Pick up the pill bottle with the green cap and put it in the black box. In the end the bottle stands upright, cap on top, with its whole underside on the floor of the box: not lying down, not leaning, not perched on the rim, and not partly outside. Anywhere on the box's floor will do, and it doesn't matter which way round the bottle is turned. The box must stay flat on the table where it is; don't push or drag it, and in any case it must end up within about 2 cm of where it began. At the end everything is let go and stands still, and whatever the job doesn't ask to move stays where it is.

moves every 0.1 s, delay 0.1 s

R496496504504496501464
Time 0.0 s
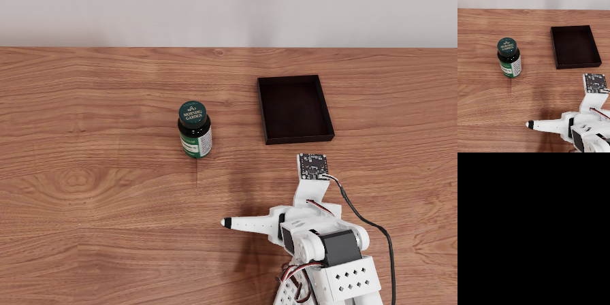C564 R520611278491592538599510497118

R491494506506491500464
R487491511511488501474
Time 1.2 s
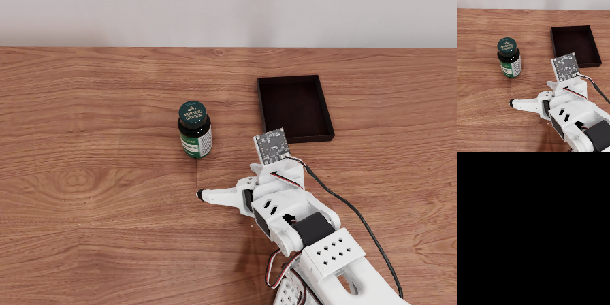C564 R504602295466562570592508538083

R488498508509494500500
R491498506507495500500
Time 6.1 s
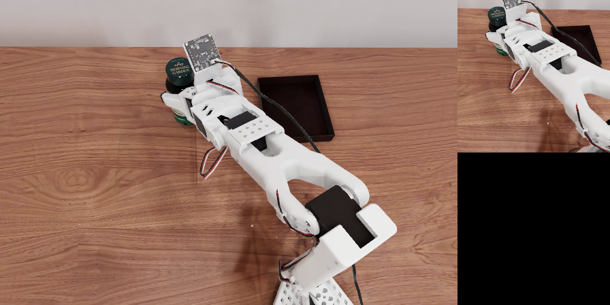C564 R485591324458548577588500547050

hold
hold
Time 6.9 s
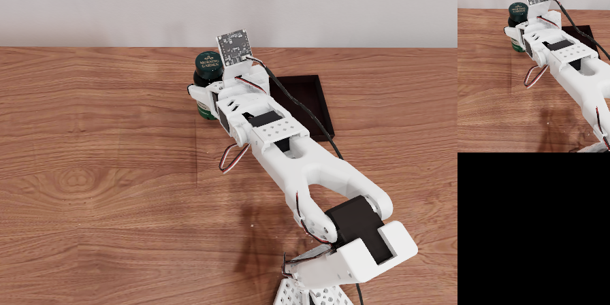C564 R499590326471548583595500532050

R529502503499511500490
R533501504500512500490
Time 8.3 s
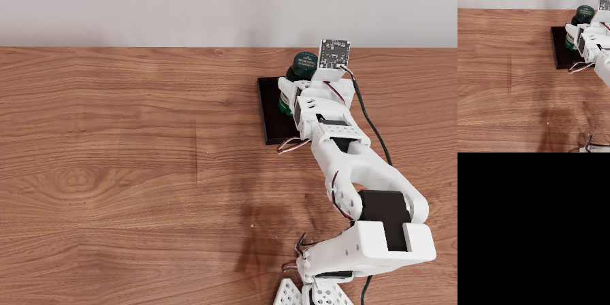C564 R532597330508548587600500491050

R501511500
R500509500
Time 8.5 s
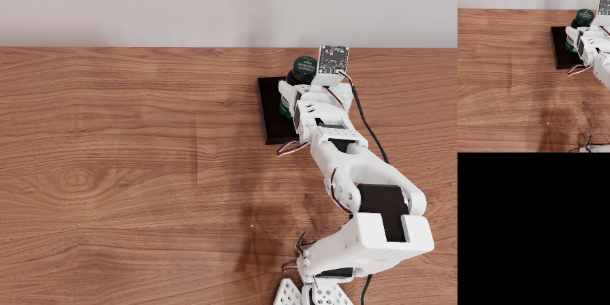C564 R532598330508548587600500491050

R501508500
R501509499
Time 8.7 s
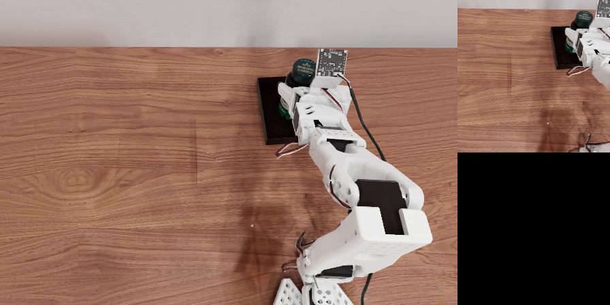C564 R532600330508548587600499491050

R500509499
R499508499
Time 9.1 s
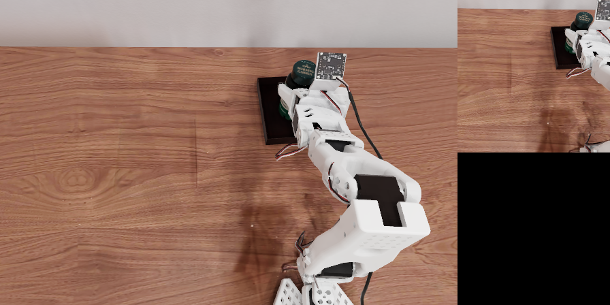C564 R532600331509546588600499491050

R500506498
R499506498
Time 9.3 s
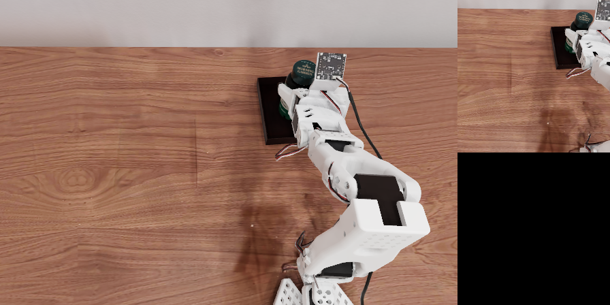C564 R532600331509546588600499491050

R499506498
R499506498
R500505499
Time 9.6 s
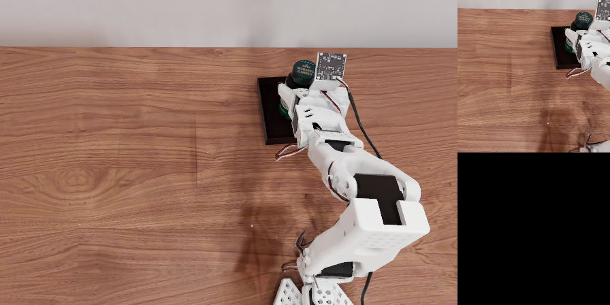C564 R532600331509545589600499491050

R500504499
R499503499
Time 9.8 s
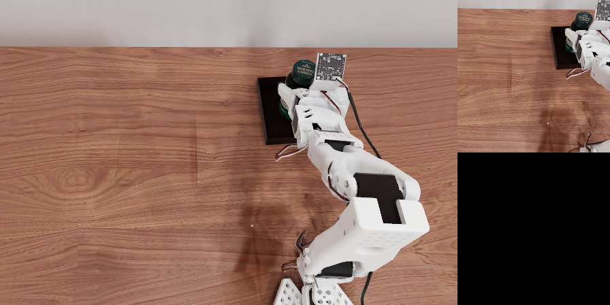C564 R532600331509545589600499491050

R500502499
hold
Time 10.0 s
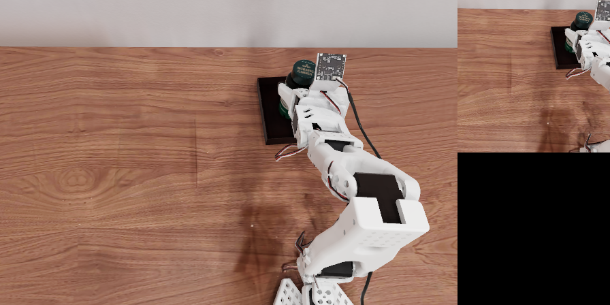C564 R532600331509545589600499491050

R501501500499501501520
R502501500499501501520
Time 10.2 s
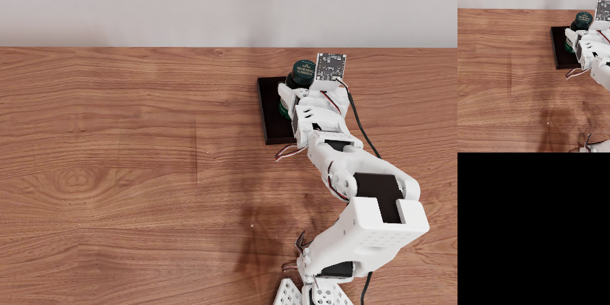C564 R532600331509545589600499491051

R504499493499502500530
R505495488500502500518
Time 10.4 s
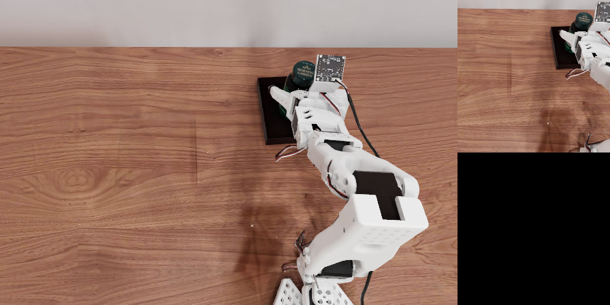C564 R533602330509547588599500490072

R502488481500502500510
R500485477
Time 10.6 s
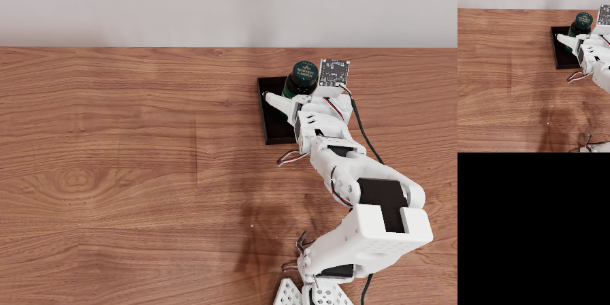C564 R533598326510545589599500489082

R500489479
R499487475
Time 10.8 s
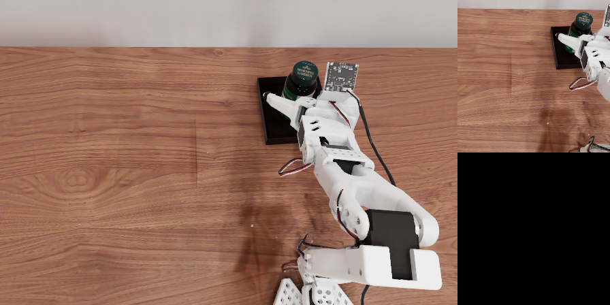C564 R533595322510543589599500488082

R498477472498500500500
R499486483
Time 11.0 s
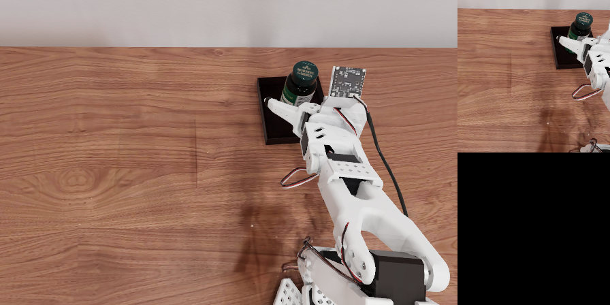C564 R533590317510543590599501488082

R500499494
R500504496497500500500
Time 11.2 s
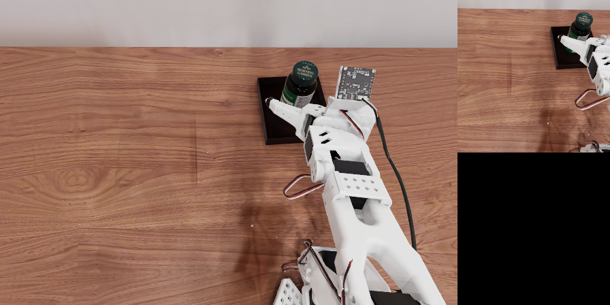C564 R532588316510542590599501488082

R500503497
R501502497
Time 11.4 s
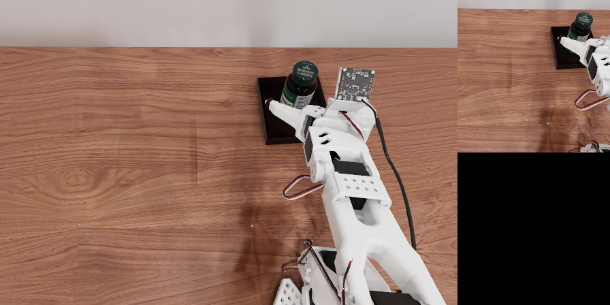C564 R532589316510543590599501488082

R501501498
hold
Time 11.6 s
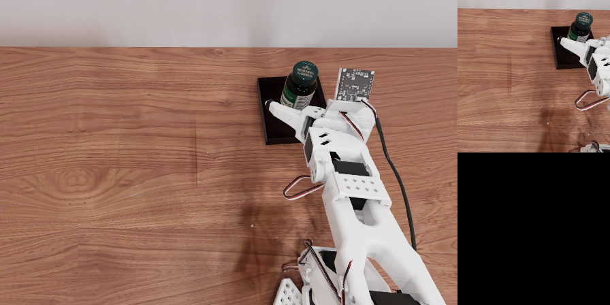C564 R533589315510544589599501488082

hold
hold
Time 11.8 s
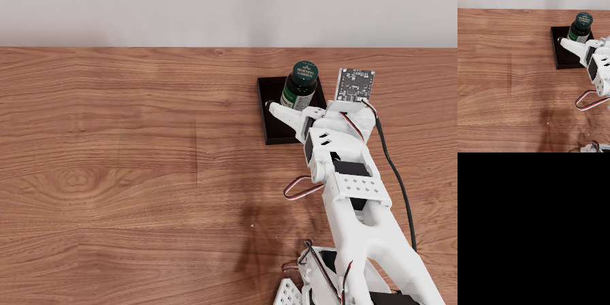C564 R533590315510545589599501488082

hold
hold
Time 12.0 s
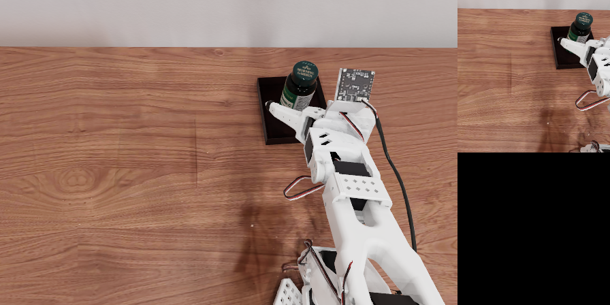C564 R533590315510545589599501488082

hold
hold
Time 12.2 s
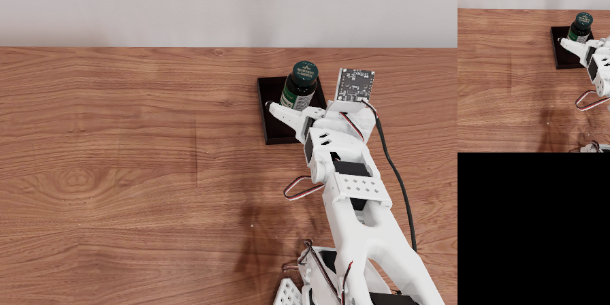C564 R533590315510545589599501488082

hold
hold
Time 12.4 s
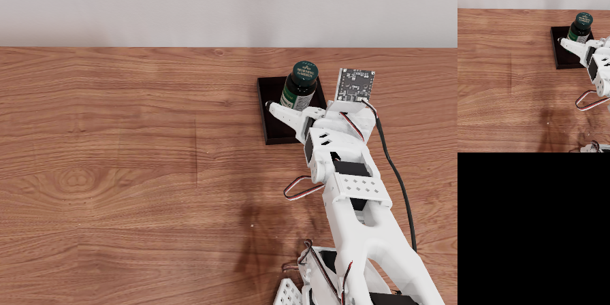C564 R533590315510545589599501488082

hold
hold
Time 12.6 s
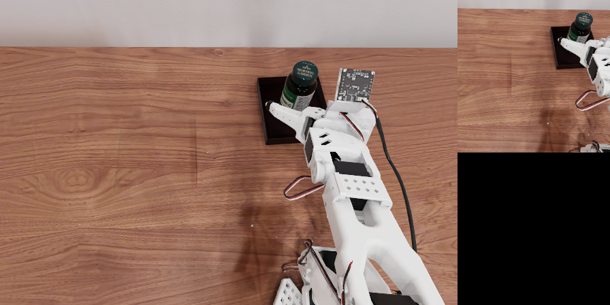C564 R533590315510545589599501488082

hold
hold
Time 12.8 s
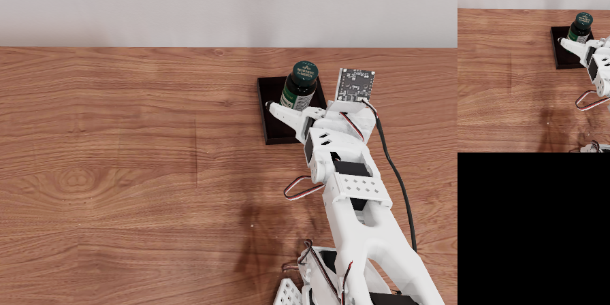C564 R533590315510545589599501488082

hold
hold
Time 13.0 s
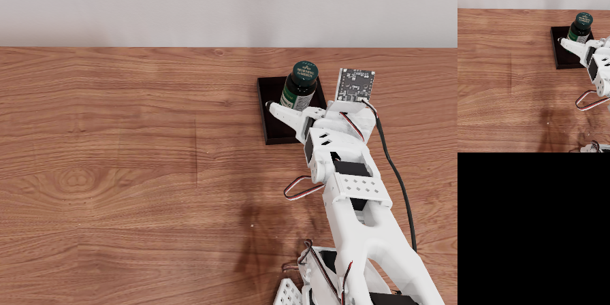C564 R533590315510545589599501488082

done
